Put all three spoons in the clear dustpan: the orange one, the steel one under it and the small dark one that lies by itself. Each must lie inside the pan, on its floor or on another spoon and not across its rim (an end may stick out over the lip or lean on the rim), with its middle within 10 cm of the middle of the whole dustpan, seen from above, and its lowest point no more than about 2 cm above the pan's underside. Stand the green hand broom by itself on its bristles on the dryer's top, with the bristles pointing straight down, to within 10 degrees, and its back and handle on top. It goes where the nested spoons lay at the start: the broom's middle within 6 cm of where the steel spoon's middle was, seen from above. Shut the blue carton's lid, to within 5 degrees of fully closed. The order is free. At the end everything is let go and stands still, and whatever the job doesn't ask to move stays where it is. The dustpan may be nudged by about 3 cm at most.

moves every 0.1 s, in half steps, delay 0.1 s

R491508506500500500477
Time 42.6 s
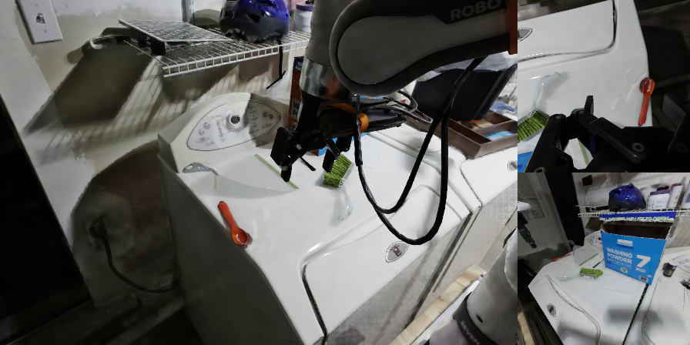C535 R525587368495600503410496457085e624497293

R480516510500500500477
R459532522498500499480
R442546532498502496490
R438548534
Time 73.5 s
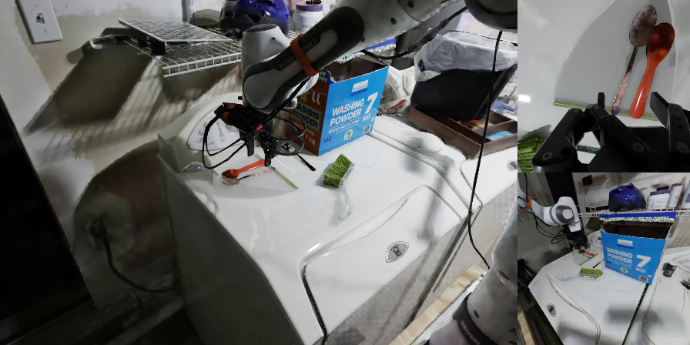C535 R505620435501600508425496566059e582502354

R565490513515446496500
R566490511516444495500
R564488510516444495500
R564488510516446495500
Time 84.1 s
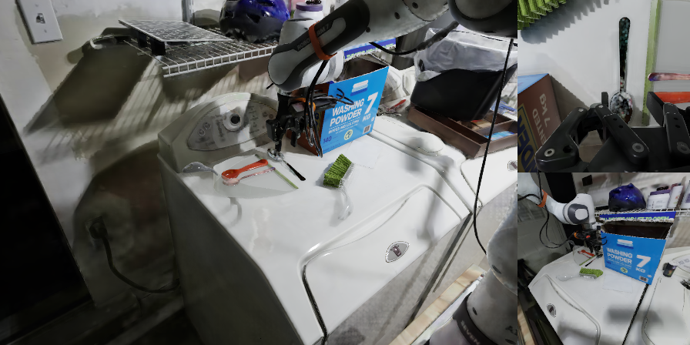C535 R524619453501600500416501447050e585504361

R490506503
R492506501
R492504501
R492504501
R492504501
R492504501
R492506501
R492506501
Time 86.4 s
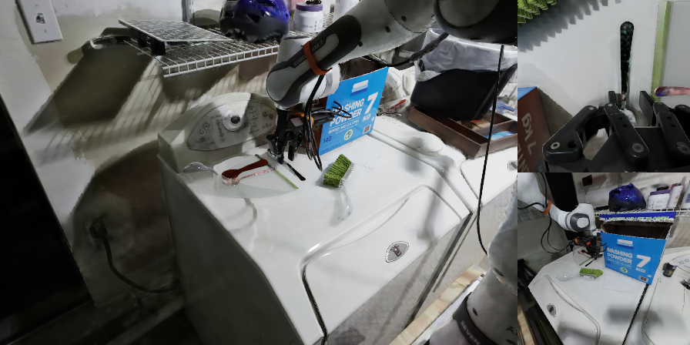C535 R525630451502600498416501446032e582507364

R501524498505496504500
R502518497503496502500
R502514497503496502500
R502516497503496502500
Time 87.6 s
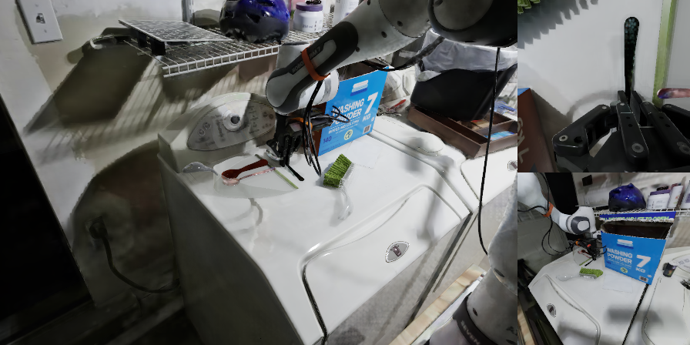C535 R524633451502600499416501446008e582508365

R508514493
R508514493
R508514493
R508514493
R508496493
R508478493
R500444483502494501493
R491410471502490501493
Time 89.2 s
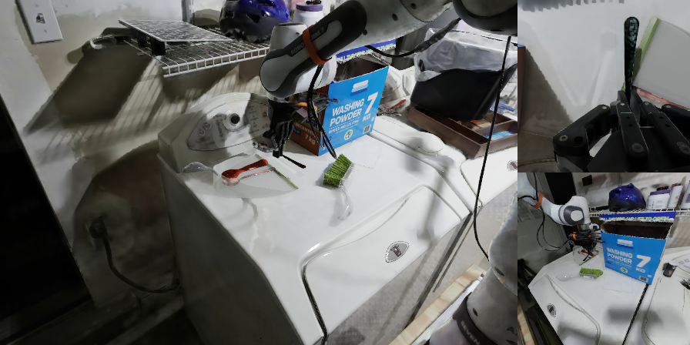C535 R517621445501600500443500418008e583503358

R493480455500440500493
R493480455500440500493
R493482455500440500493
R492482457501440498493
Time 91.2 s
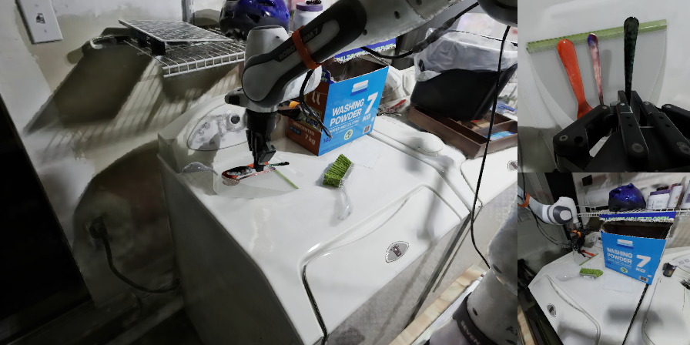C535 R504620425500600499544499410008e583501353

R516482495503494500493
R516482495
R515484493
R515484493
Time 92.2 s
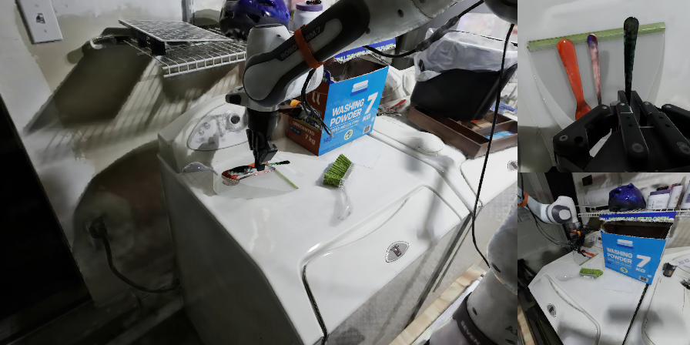C535 R505619425500600500545500411008e584501352

R510490497
R510490497
R510490497
R510490497
R508490496
R508490496
R507490498
R508490499
R508490499
R508490499
R508490499
R508490499
R508490499
R507492498
R505496496
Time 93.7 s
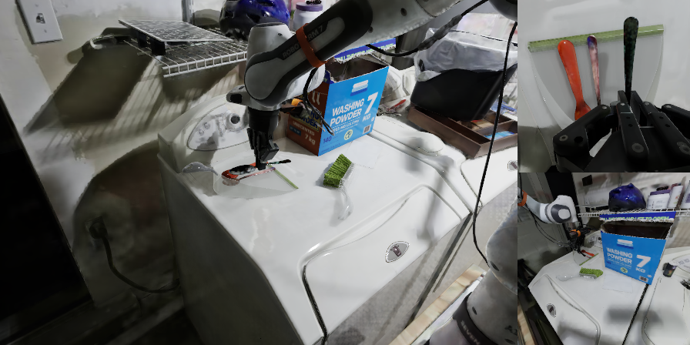C535 R506618425500600500546500411008e585500352

hold
hold
hold
hold
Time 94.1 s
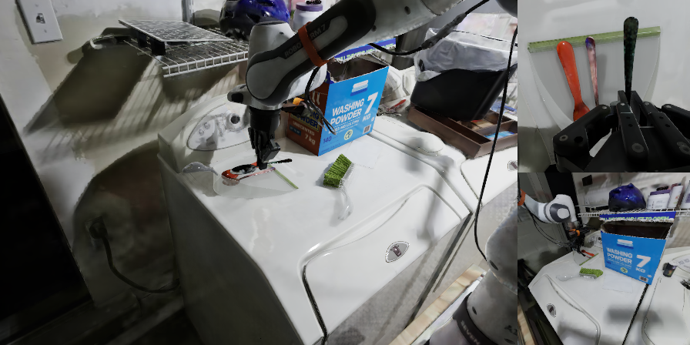C535 R506617424500600500546500411008e585499351

hold
R496502502
R498514503
R498526503
R498548503500498500493
R495566506
R491572508
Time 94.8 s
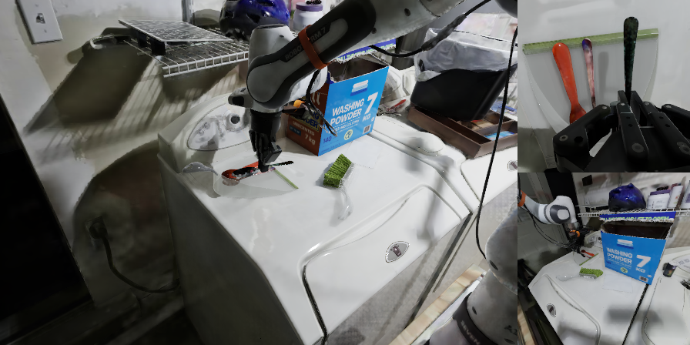C535 R507620423501600500547500412008e585500351

R488568509
R487554511
R489542512
R489530512
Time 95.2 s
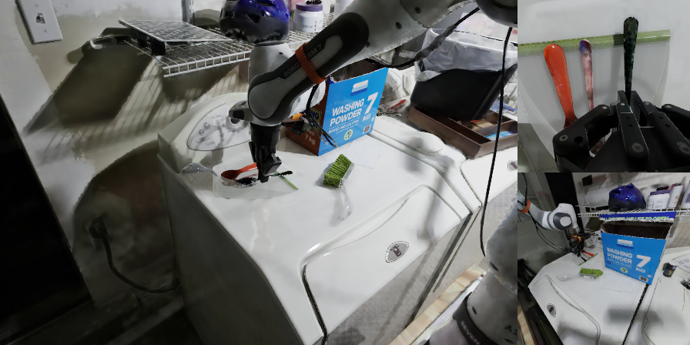C535 R508628423501600499549499413008e583502355

R491526513
R491520513
R491518513
R491514513502504501514
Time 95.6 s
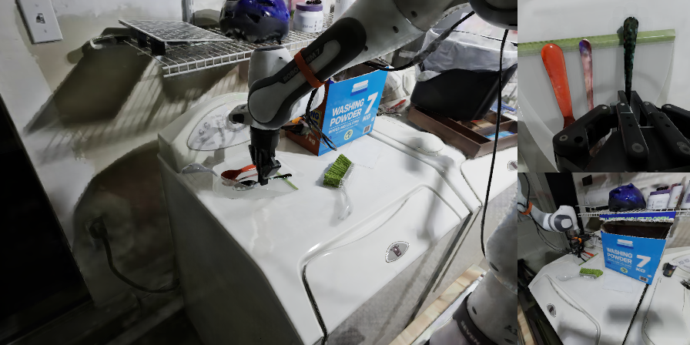C535 R507630423501600499549499413008e583502356

R490514510502504501513
R489514512502504501513
R489514512
R489514512
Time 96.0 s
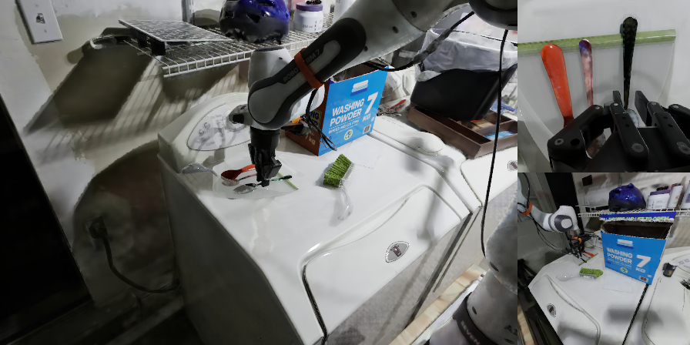C535 R508630423501600499549499413021e583503356

R490514510
R490514510
R490512510
R490510510
R489508512
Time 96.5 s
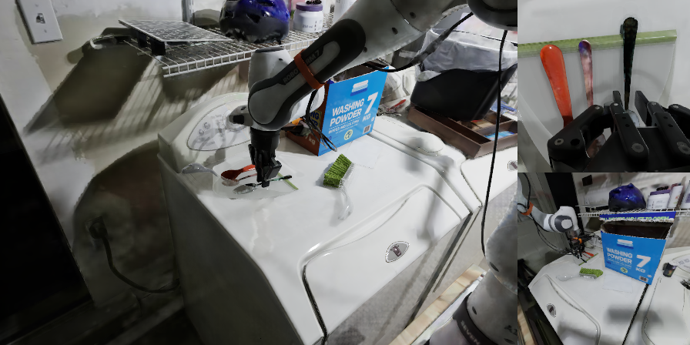C535 R508631423501600499549499413021e583503356

R488508509
R491488506
R489468504
R496420509
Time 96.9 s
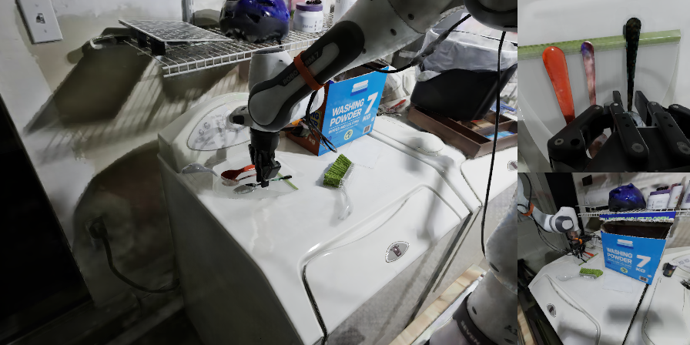C535 R507631424501600500548500412021e583503356

R504380508
R523346517498518499500
R536330522497534500500
R551332532496546502500
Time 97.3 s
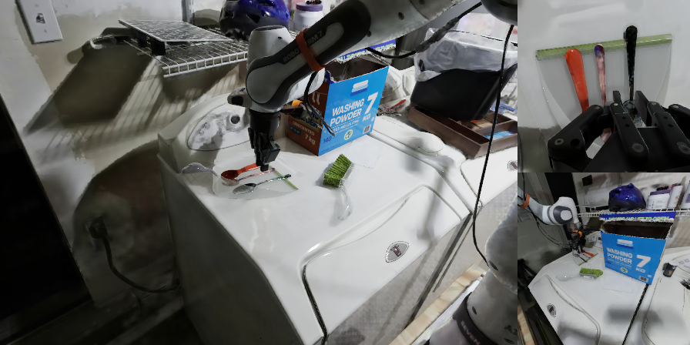C535 R507617428501600502544501410021e585500353

R559342538496552502500
R561350542495554504500
R558356543495554504500
R554356542493554502500
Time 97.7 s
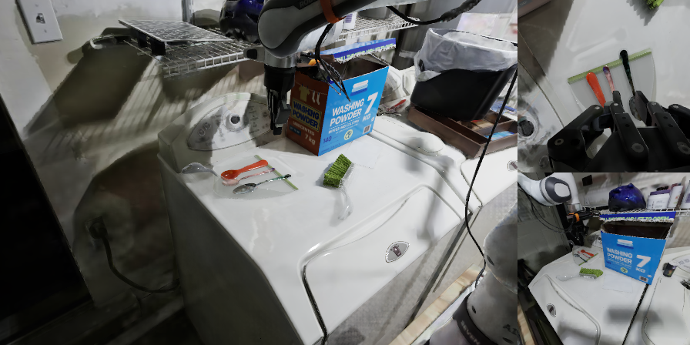C535 R516593437502600503520503402021e590496346

R551356542493554502500
R547356544492554504500
R544356545494554505500
R546356546494554505500
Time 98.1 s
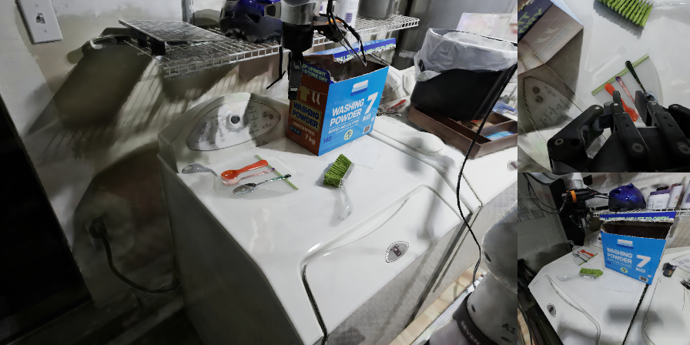C535 R526572445503600503493503400021e593495345

R544358548494554505500
R544370555492554507500
R545382563492556507500
R545414570491550506500
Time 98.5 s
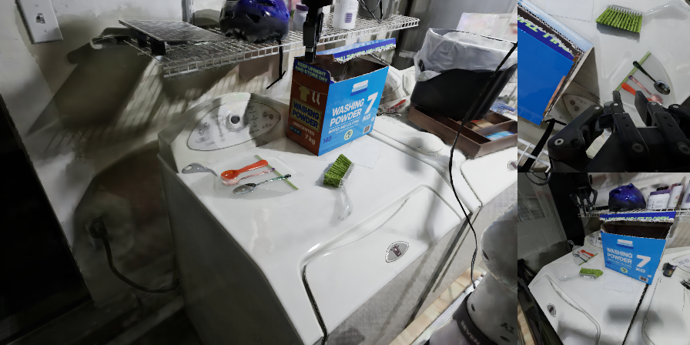C535 R536551453503600504465504406021e594496347

R544440572491542506500
R541458572492538504500
R522476554492526504500
R527486555494524505500
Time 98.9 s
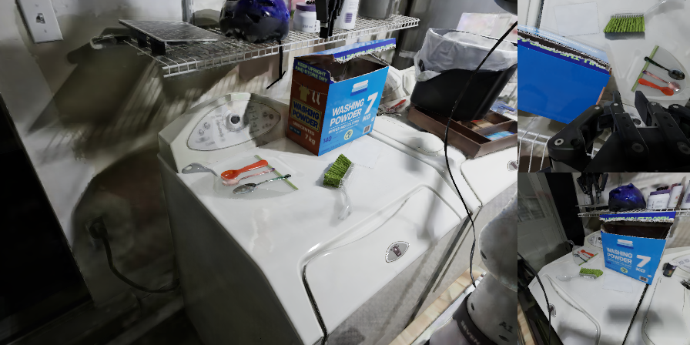C535 R545541463502600503444503417021e593500355

R533492557495524504500
R545496563495528504500
R538498553495522504500
R538516553495522504500
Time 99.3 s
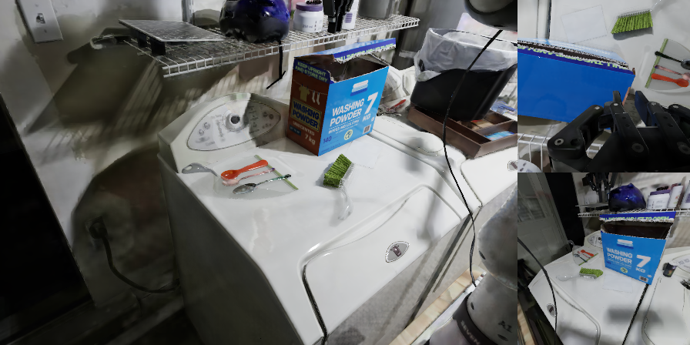C535 R552540472503600502434503425021e592504363

R534532552496524505500
R526534542496520505500
R515554531496514505500
R502568521498506506500
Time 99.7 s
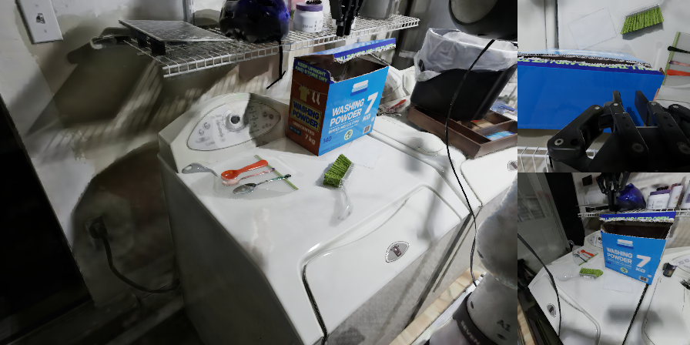C535 R560544479503600501426503433021e593508369

R491556508498502506500
R490564497495500506500
R490560490497500508500
R491560488497500508500
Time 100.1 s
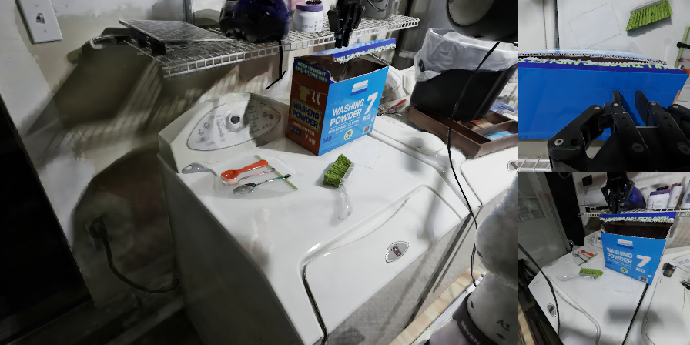C535 R560552482504600501424503435021e593508370

R492544484497500508500
R494536478498500506500
R494530478498500506500
R495528476498500506500
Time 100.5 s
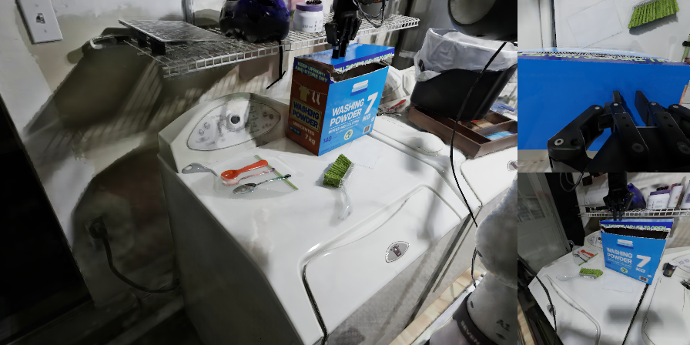C535 R560560484503600501424503435021e593508369

R495526476498500506500
R494524478498500506500
R494522478497500508500
R494522478495500506500
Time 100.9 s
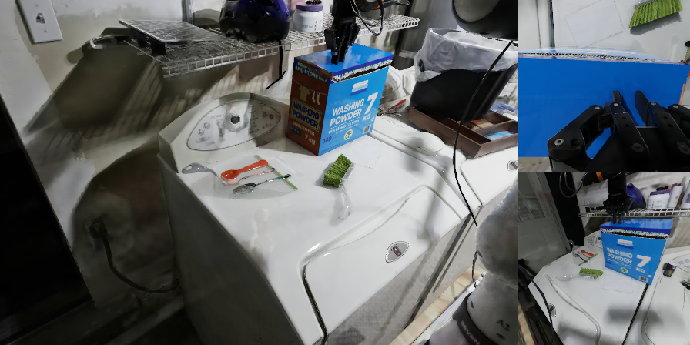C535 R560563483503600501424503435021e594507368

R495522479495500506500
R494516481498500506500
R494516481498500506500
R494516481495500506500
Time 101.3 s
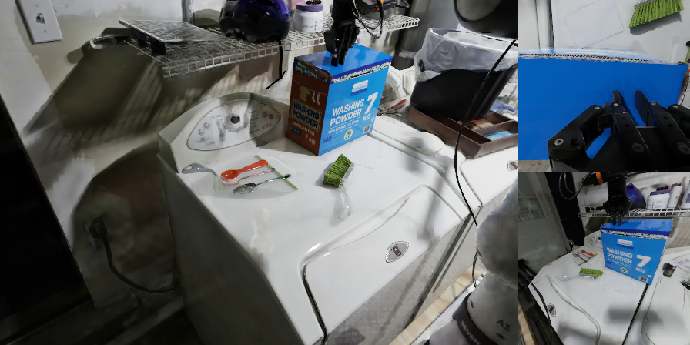C535 R560564483503600502424503435021e594506367

R494516481495500506500
R494516481495500506500
R494516481495500506500
R494516481495500506500
R494516481495500506500
R494500481495500506500
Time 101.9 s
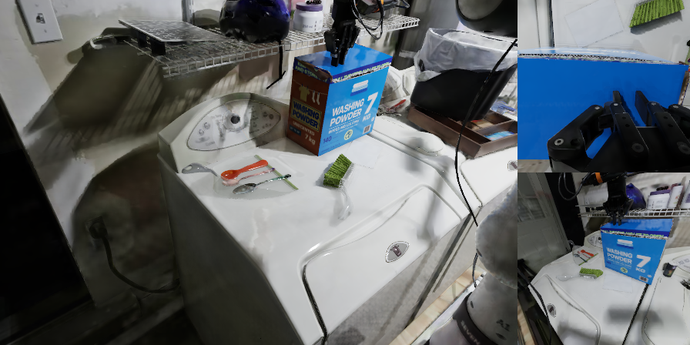C535 R560564483503600502424504435021e594506367

R495484479494500505500
R496466452498508506539
R497448423501518506539
R499452397505524506536
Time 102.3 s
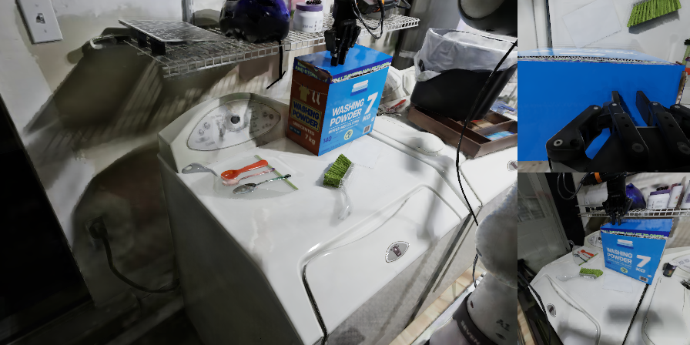C535 R560563482502600502423502437029e595505365

R499464380508528506527
R498482372510528507518
R497498396506520505510
R500508396508522506500
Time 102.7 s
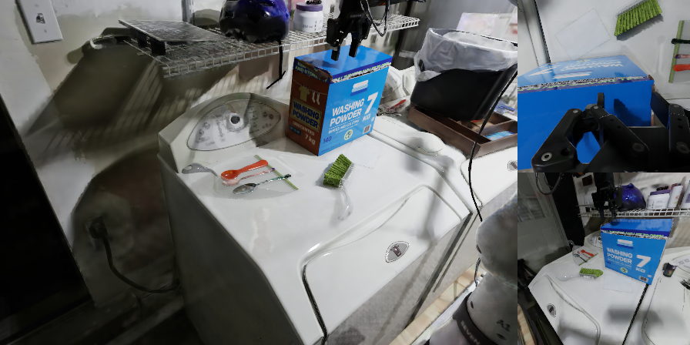C535 R560557470500600505415503448060e598497351

R499514397510524507500
R499516390510528507500
R498510409508520506500
R496516408509522504500
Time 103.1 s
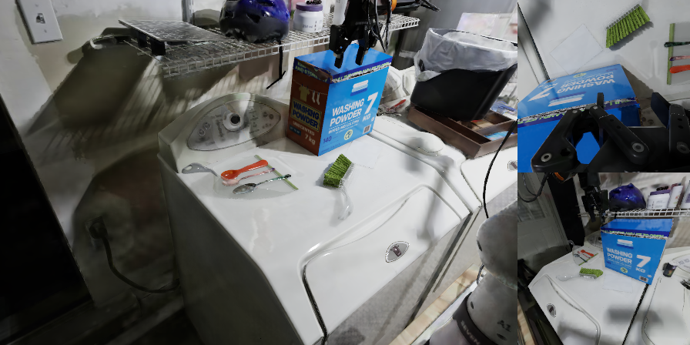C535 R561560458500600509409503459061e601492337

R498526409511524506500
R498538402514528505500
R498530422509520504500
R500536423510516503500
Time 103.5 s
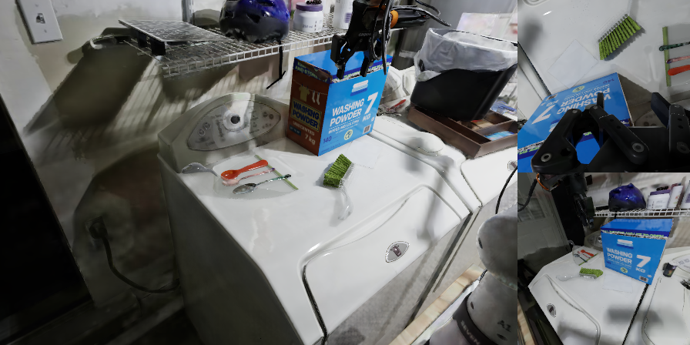C535 R561564447499599513404503471061e605491325

R501544428509514502500
R500556426509514502500
R499542440507510500500
R499548444509510502500
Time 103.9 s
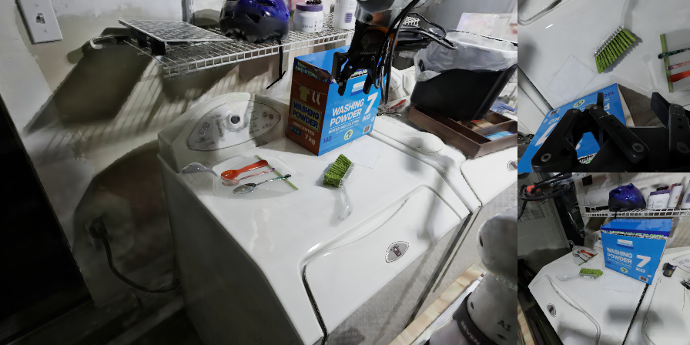C535 R562572437499599515402502479061e607491315

R499552447509510502500
R500564446509512502500
R498548456507508500500
R498550456507508500500
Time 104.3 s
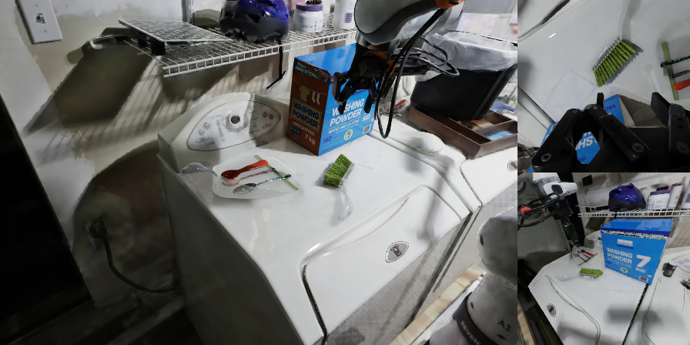C535 R562581431499598517401501485061e608491310

R499554457507510500500
R499564454510512500500
R498548462508508499500
R498550462508508499500
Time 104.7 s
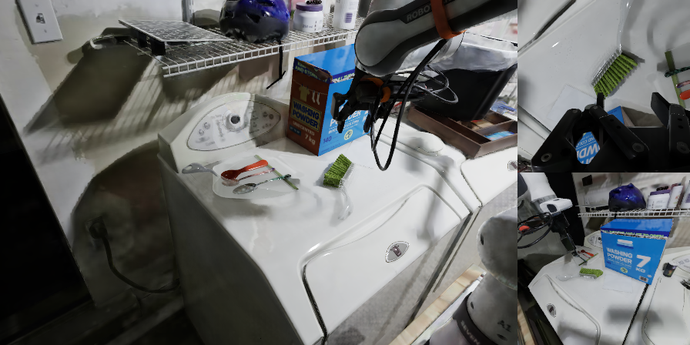C535 R562592425499598519400501490061e608492306

R501552461508508499500
R501556461508510499500
R502546467508508499500
R503538472508506499500
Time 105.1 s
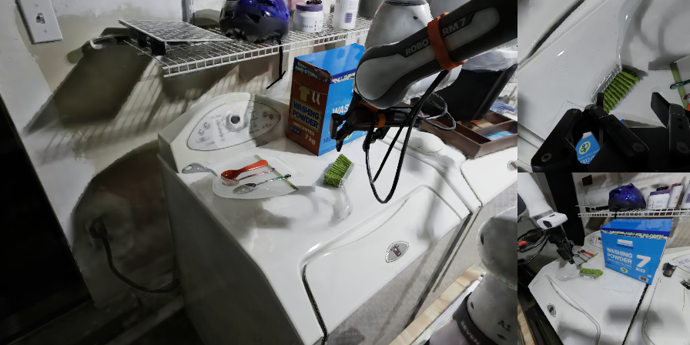C535 R562602419499598521400500495061e608492305

R503528480508506499500
R503522482507506498500
R503518485507504498500
R503512490507504498500
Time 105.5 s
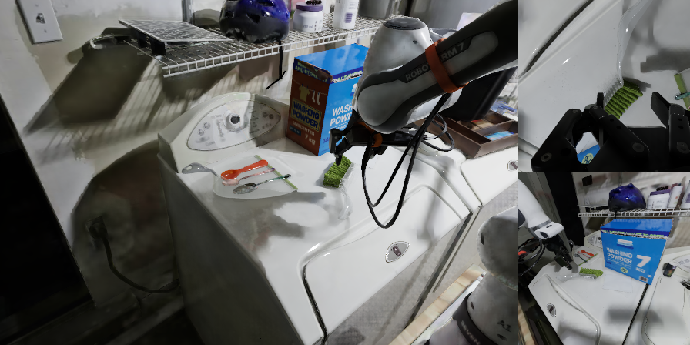C535 R562608415499597522400500499061e608492304

R505508494507502498500
R504506495507502498500
R504504498505502496500
R502504497504502498500
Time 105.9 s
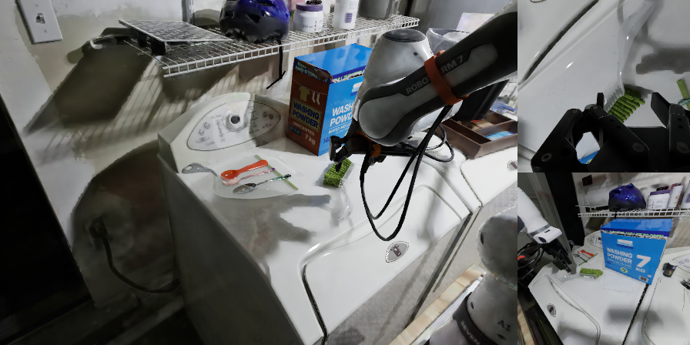C535 R562612413500597523400499501061e607492304

R503502500
hold
R499494504
R498492506
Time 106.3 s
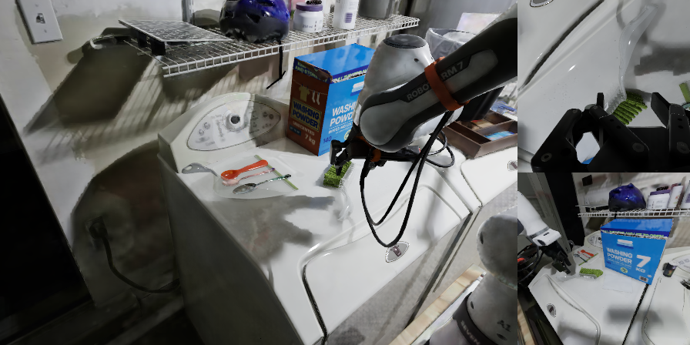C535 R563614412500597523400499502061e607492304

R498490506
R498490506
R500490507
R500490507
R500490507
R498490506
R498490506
R498490506
R500490507
R500490507
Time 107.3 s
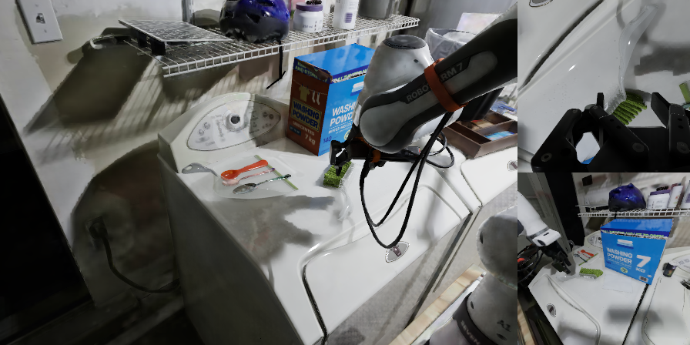C535 R563614412500597524400499502061e607492304

R501490506
R499490504
R499492504
R499492504
R499492504
R499492504
R499492504
R499492504
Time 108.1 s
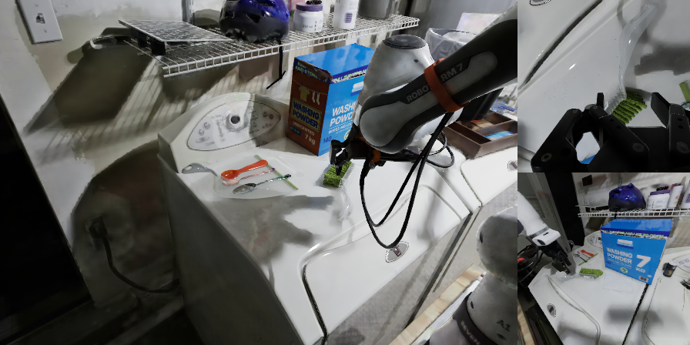C535 R563613412500597525400500501061e607492303

R499494504
R500496503
hold
hold
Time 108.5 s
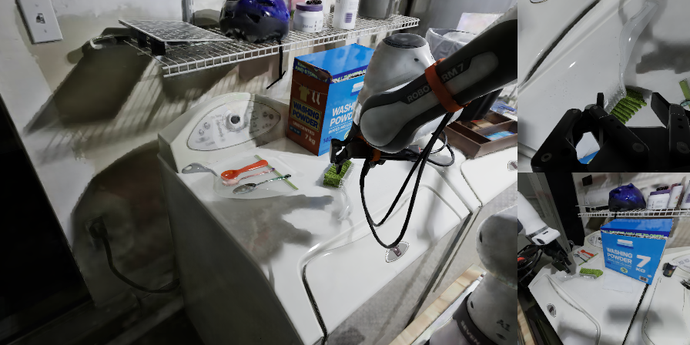C535 R563613413500597525400500501061e607492303

hold
R498516499500502500489
R498530499500502500490
R498560496500502500492
R498588496
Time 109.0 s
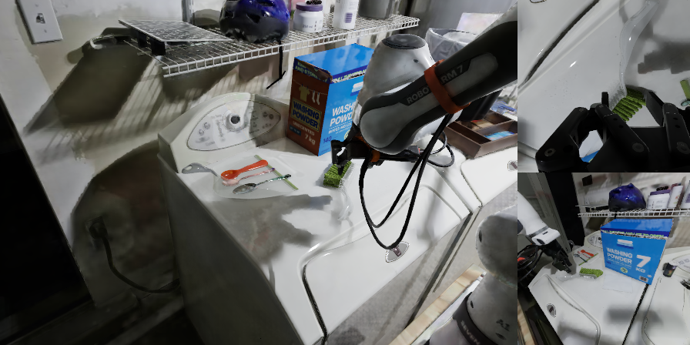C535 R563613413501596526400500502050e606492304

R499582494
R498580496
R496570499
R496558499
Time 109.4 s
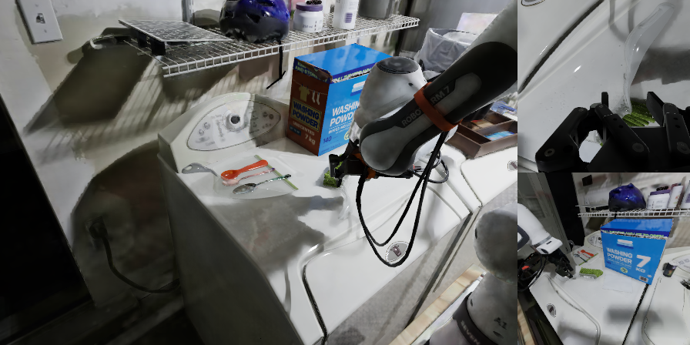C535 R563623413502596527400501502050e602491311

R494550498
R495540496
R495532496
R495524496499500502460
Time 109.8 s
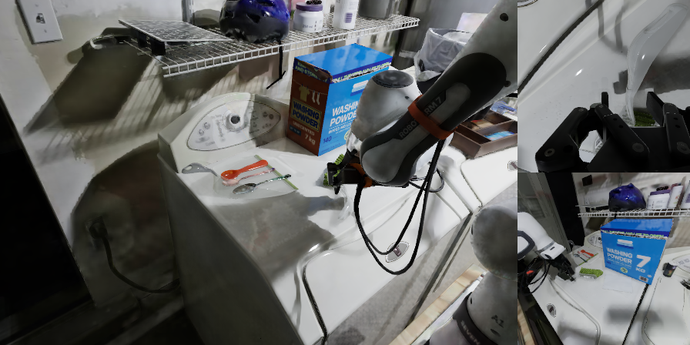C535 R563629413502596526400501502050e600491317

R495518496499500502460
R495514496499500502460
R495510496499500502463
R496510499498500503473
